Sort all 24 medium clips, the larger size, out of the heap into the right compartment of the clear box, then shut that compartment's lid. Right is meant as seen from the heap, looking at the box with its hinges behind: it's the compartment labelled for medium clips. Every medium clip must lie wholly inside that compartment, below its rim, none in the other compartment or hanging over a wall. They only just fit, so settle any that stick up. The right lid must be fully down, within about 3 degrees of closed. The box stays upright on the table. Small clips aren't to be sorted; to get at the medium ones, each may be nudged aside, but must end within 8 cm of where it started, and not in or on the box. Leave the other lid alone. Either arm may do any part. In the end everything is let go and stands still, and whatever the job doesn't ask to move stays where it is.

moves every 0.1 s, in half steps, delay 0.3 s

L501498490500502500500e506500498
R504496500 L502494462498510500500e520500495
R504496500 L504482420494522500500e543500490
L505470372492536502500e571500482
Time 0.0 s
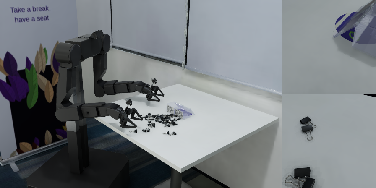C520 R498687631588535468466500406099e381686662 L537690739587538468465501406099e429686789

L500462346494544500500e591496477
L487456330498550500500e605488474
L466456318502560500500e615480470
L450454314508564498500e626468465
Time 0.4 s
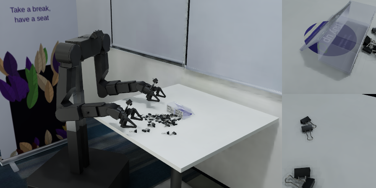C520 R498687631588535468466500406099e381686662 L537684717578536449447494415099e440685786

L437460327516566495500e632456463
L419470344522570493500e634442461
L415488372530566492500e632430461
L417508402539564488500e628416461
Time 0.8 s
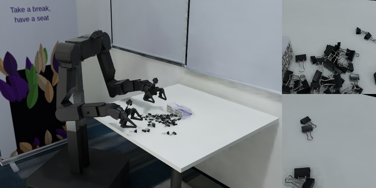C520 R498687631588535468466500406099e381686662 L527673679547538420415495448099e463679779

L424526432545560484500e620406461
L442540465549554481500e608396464
L464552498553548481500e598390469
L491556525555540479500e585388473
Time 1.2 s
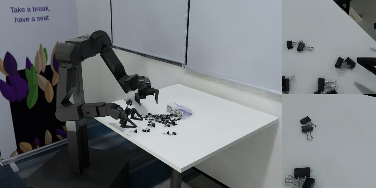C520 R498687631588535468466500406099e381686662 L507670656510555417401508493099e488664771

L516554543555532477500e573386476
L535550556553524477500e559390479
L550542567551518477500e547398483
L558532571547512479500e535408488
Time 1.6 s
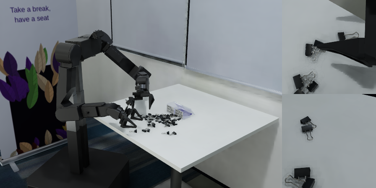C520 R498687631588535468466500406099e381686662 L500678657495578437405515526099e504645765

L562522567539506482500e528418490
L555514559531504486500e520434495
L547510550525502489500e512452497
L534508532516500491500e508472500
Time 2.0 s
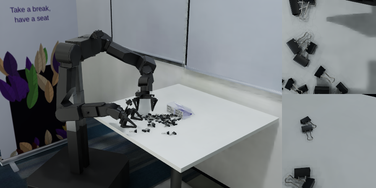C520 R498687631588535468466500406099e381686662 L507684668499594466411515544099e513626761

L519506517508500496500e504486502
L511506511
L509504510
L509504510
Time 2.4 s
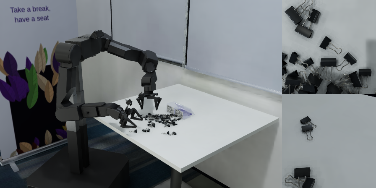C520 R498687631588535468466500406099e381686662 L513685675504598479413514547099e516618760

L509504510
L508502508
L506500504
hold
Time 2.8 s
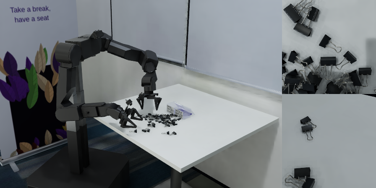C520 R498687631588535468466500406099e381686662 L513685675504598480413514547099e516617760

hold
hold
L506522502504498506460
L510540503507498514460
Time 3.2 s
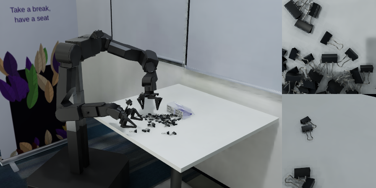C520 R498687631588535468466500406099e381686662 L514685676505598480413514547099e516617760

L510536501505496510460
L504532494504496508468
L494536494505500512484
L494540494507498512500
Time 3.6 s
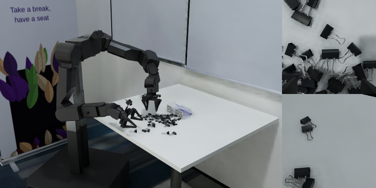C520 R498687631588535468466500406099e381686662 L518688678501599483412509546056e516617759

L496532498505498510500
L492526496502500506500
L490524495
L483526491
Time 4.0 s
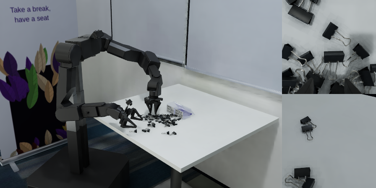C520 R498687631588535468466500406099e381686662 L519693678496599486411503546031e515618756

L481526491
L484526493
L486522495
L486516495
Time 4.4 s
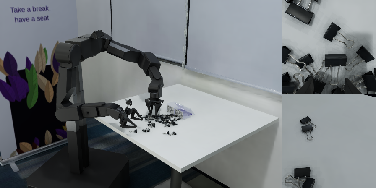C520 R498687631588535468466500406099e381686662 L519696677494599486411501545031e514620754

L488512495
L486510495
L486510495
L486510495
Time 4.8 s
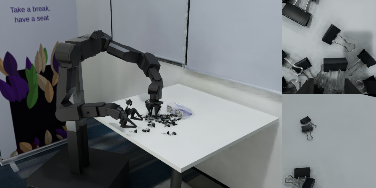C520 R498687631588535468466500406099e381686662 L519698677494599487411501545031e514621753

L486510495
L488506495
L494502496
hold
hold
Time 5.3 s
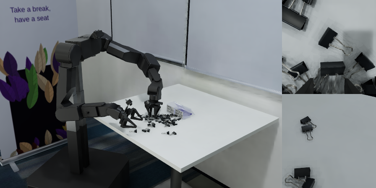C520 R498687631588535468466500406099e381686662 L518699677493599487411500546031e514621753

hold
L494502494
L489504491
L491502490
L496500496
hold
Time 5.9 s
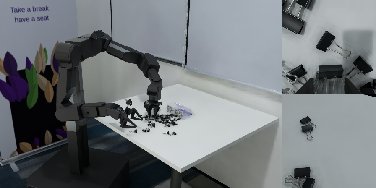C520 R498687631588535468466500406099e381686662 L517700676493599487411500546031e513622753

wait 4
L502506502
L502512500
L500516500
L498516500
L498512496
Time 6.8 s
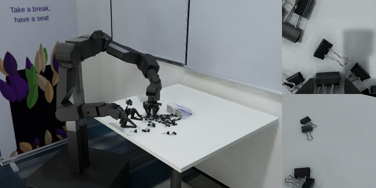C520 R498687631588535468466500406099e381686662 L516700675493599487411500546031e513622752

L498510498
L498510500
L498510502
L498508502500500502488
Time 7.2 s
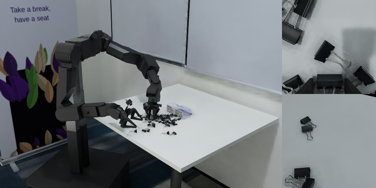C520 R498687631588535468466500406099e381686662 L516702675494599486411501546031e513623751

L496508502500500502488
L498508504502500500494
L496508502
L496508502
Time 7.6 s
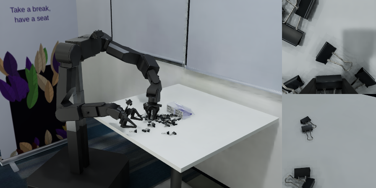C520 R498687631588535468466500406099e381686662 L516702674494599486411501546025e513623751

L496508502
L496508502502500502506
L496508502
L496508502
L496508502
L496508502
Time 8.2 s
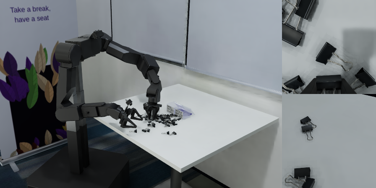C520 R498687631588535468466500406099e381686662 L516702674494599486411501546024e513623751

L498496504
L498484504
L517458513498490500500
L533430518494482498500
L557434525492472496500
L573440516488466495500
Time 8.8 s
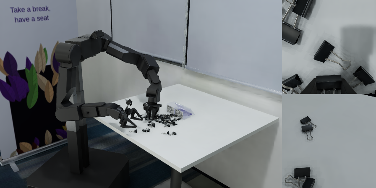C520 R498687631588535468466500406099e381686662 L516701675493599488411499545024e513623751

L565454514488466497500
L561458517490464499500
L563458519490462499500
L563458519488464499500
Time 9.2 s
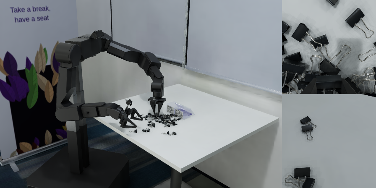C520 R498687631588535468466500406099e381686662 L526694681498599485403502525024e515620760

L561458521486466501500
L563460521486464501500
L565462520488462499500
L563464519486464501500
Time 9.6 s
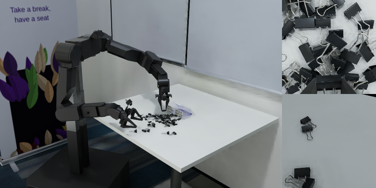C520 R498687631588535468466500406099e381686662 L538690685503598480400503499024e516620767

L559468519486464503500
L561472525486462501500
L539480516490476501500
L529486514492480502500
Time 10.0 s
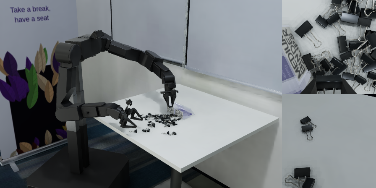C520 R498687631588535468466500406099e381686662 L548685689509596475403502474024e516619772

L530484508490478503500
L535482510488478503500
L529484510492484502500
L523492511494488502500
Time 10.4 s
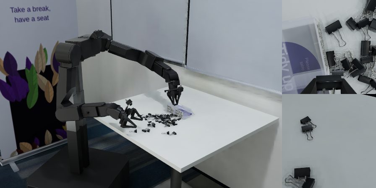C520 R498687631588535468466500406099e381686662 L556683692514595472410500456024e516620774

L520496505492488500500
L520498501492488500500
L518498501494490502500
L520496501494490502500
